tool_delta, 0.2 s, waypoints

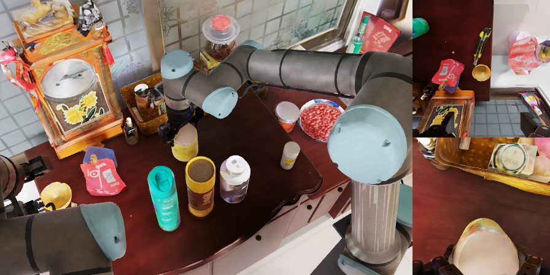R -69 990 642, 0 100 0, 77 0 64, 81. L -365 691 344, -23 88 41, -88 0 -48, 87. Camera 1118, 0 84 54, 100 0 0

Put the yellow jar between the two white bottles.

R474569450500501465460 L500501499500500500500
